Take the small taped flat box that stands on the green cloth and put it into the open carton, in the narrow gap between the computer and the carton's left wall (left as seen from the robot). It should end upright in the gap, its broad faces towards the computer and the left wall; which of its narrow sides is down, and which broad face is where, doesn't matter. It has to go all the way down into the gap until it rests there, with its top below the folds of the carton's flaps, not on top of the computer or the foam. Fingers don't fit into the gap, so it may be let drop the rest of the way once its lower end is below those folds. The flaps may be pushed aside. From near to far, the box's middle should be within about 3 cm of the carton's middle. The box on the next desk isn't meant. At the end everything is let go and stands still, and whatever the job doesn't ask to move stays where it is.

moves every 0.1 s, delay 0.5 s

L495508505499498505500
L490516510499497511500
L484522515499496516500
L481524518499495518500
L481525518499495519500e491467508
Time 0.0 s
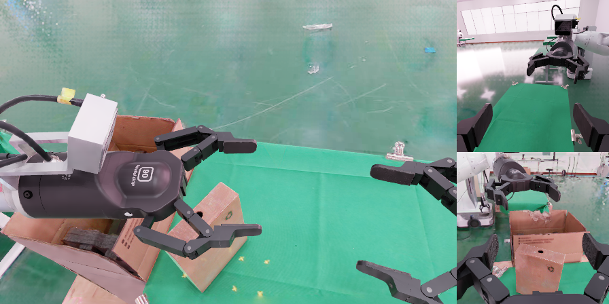C550 R522565282408508539539494592096e612565194 L503563293600508499499505400097e388563245

L481524517499495519500e495468510
L481521519499495518500
L482520518499496518500
L483520516498496518500
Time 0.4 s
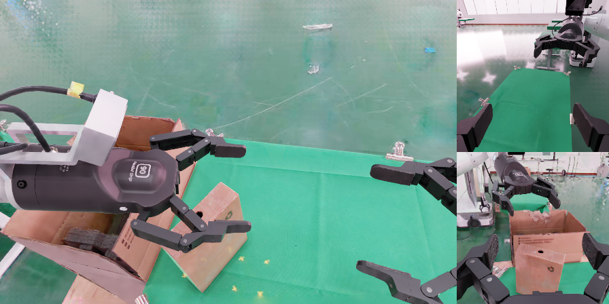C550 R522565282408508539539494592096e612565194 L497571298596528504504501400097e385556247

L485518516498496518500e511469520
L486518514497496518500e513467520
L485516515498495518500
L486519513498495518500
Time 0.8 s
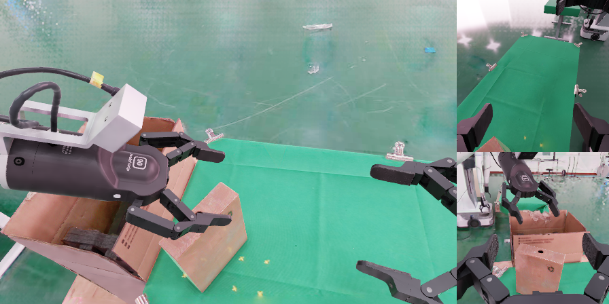C550 R522565282408508539539494592096e612565194 L489582305584553508511498401097e385545252

L487524510498496518500
L488528507497496518500e520477516
L487530506497495518500e521476515
L489526508498494516500
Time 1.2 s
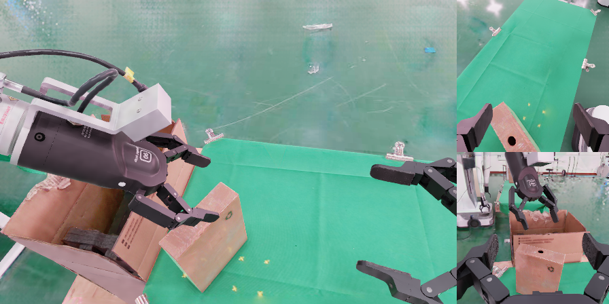C550 R522565282408508539539494592096e612565194 L482591310567574510520496402097e391534260

L492522506499496513500
L493520503499497511500
L496511502499499506500e509486504
L497509501499499504500e507484502
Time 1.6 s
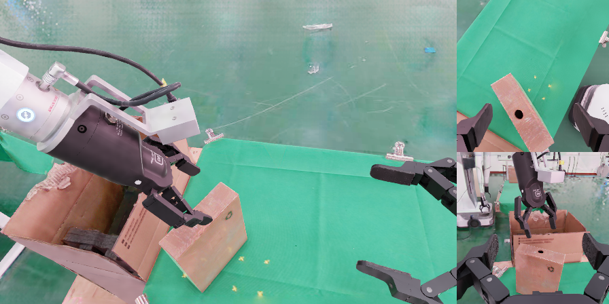C550 R522565282408508539539494592096e612565194 L475604313544589510530496405097e400527268

L498508503499497504500
L498509502499498505500
L498508502499499505500
L497507501499499504500e508487502
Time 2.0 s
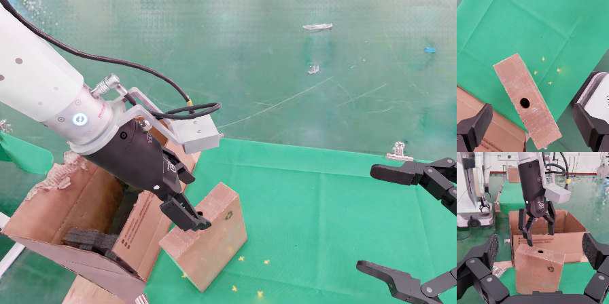C550 R522565282408508539539494592096e612565194 L471612314529595509534498406097e407523272

L498506501500499503500e506484500
L500504502500498503500
L500505501500499503500
L499504501
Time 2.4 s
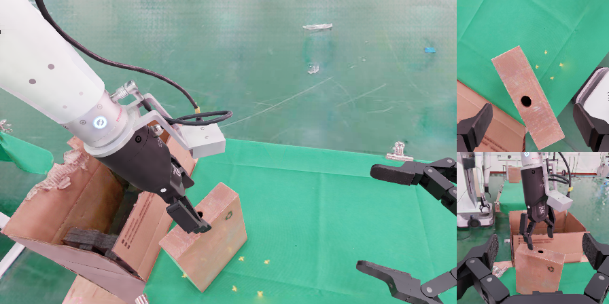C550 R522565282408508539539494592096e612565194 L470615315523597508538499407097e411519273

L499502501
Le503493500
Le503493500
L502498501
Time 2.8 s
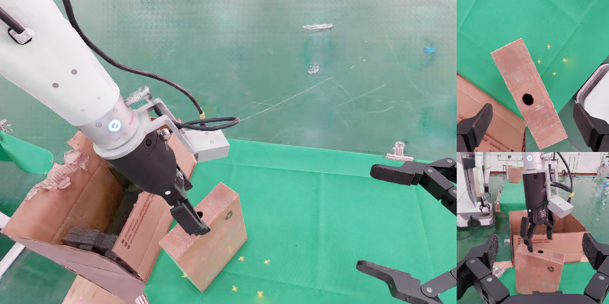C550 R522565282408508539539494592096e612565194 L469618315518598508540500408097e413516274

L502499501
hold
hold
L499511500499500501500
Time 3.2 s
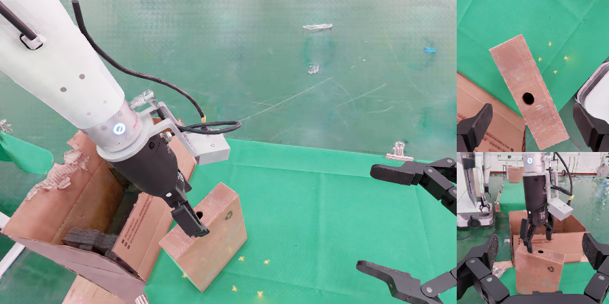C550 R522565282408508539539494592096e612565194 L468619315517598508540500409097e414515274

L500519500
L499521499
L499514499
L498511500500499500485
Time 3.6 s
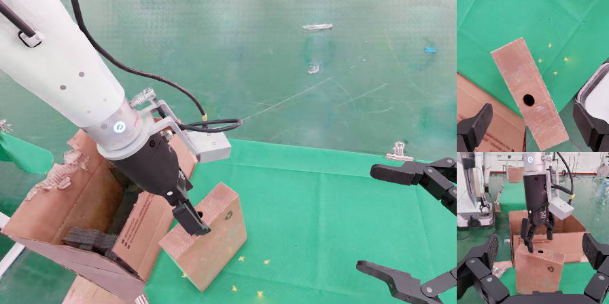C550 R522565282408508539539494592096e612565194 L468619315517598508540501408097e414515274

L498510501500499500485e499499500
L498510500500499500489e500498500
L500507500
L501506500
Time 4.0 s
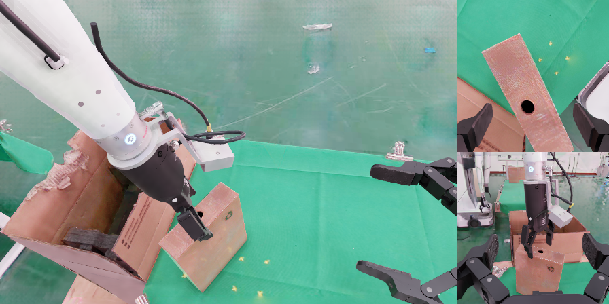C550 R522565282408508539539494592096e612565194 L469625315517598507539500408097e415517275

L499507500
L498507500501504497485
L499507500502509494485
L498504501503509490480
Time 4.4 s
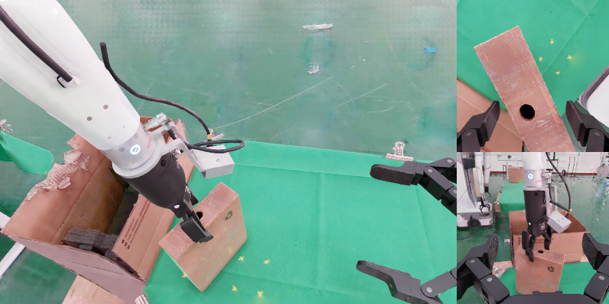C550 R522565282408508539539494592096e612565194 L469629315517598508540500408083e414518275

L499501500503510487487
L497501499503507485491
L497502499502504483500
L497502499502502482500
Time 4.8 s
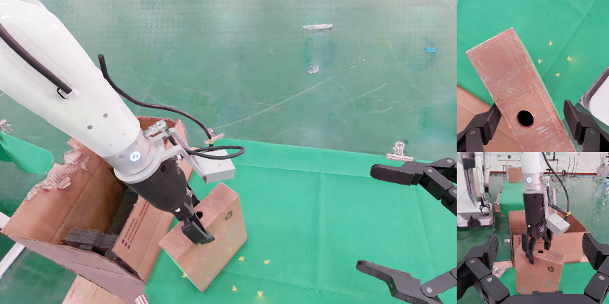C550 R522565282408508539539494592096e612565194 L469631315521597508533501406071e410521273

L496502500502500482500
L495502500501498486500
L495502500500497489500
L497501500500498493500
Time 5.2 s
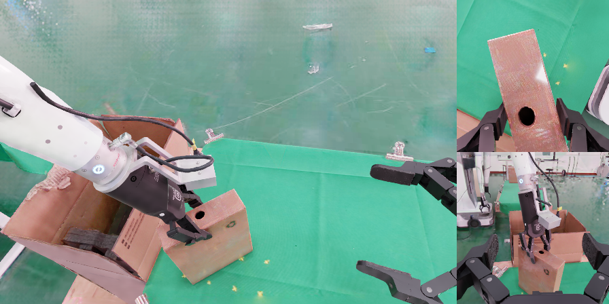C550 R522565282408508539539494592096e612565194 L471631315543590509518501402060e397528265

L497502501499498496500
L498501501500499498460
L499500500500499499460
L499500499500500500460
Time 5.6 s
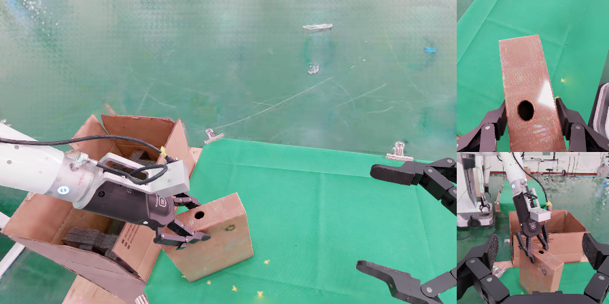C550 R522565282408508539539494592096e612565194 L470631315561578511516501401059e388536257

L499501499499500500460
L500500499500500500460
L500500499500500500460
hold
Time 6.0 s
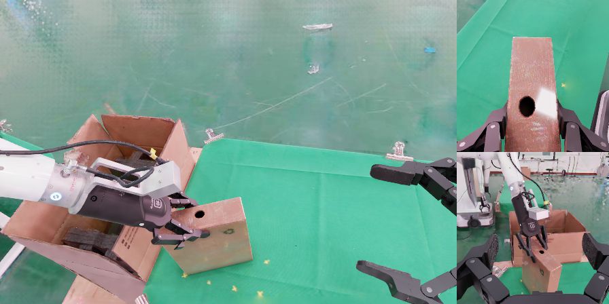C550 R522565282408508539539494592096e612565194 L470631316564576512518500402050e386538255

hold
hold
hold
L500487501
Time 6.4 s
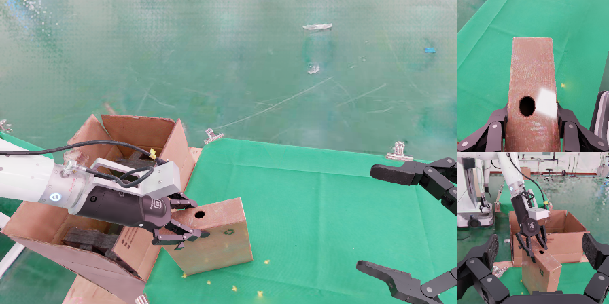C550 R522565282408508539539494592096e612565194 L470631315564576511518500402048e386538255

L500474501
L501456503501499500490
L501446505
L499443507502498499490
L499443508502496499490
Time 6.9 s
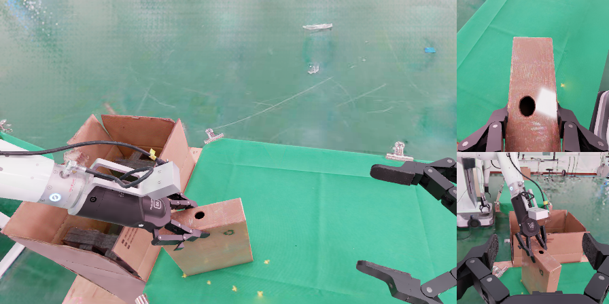C550 R522565282408508539539494592096e612565194 L469631315564576511518499402048e386536255

L498443509502495500490
L497442510503494500490
L495443514503491500490
L492444516503489500490
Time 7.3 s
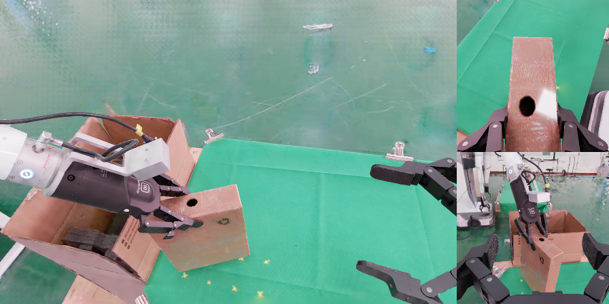C550 R522565282408508539539494592096e612565194 L469612315563577512521498402048e385529254

L482450519503487500490
L475455521503486500490
L471468522503487500490
L471477520503489500490
